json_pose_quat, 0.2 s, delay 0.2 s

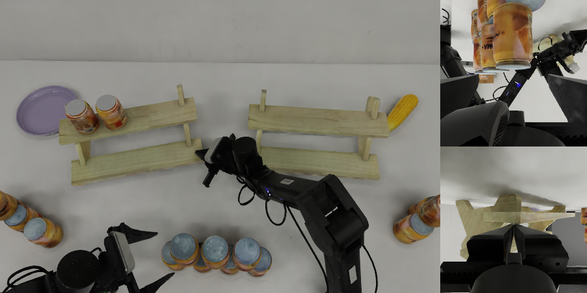R 410 64 53, 43 83 -36, -89 46 -2, 0. L 99 117 201, 41 -76 -50, 88 47 1, 86. Camera -10 -17 892, 47 2 -88, 2 -100 -1
{"right": {"position": [0.410, 0.064, 0.053], "rotation": [0.488, -0.434, 0.700, 0.289], "gripper": 0.000}, "left": {"position": [0.099, 0.117, 0.201], "rotation": [0.432, 0.446, 0.742, -0.254], "gripper": 0.086}}

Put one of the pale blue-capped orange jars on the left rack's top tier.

{"right": {"position": [0.408, 0.061, 0.043], "rotation": [0.474, -0.433, 0.712, 0.285]}, "left": {"position": [0.116, 0.085, 0.162], "rotation": [0.429, 0.444, 0.744, -0.254], "gripper": 0.087}}
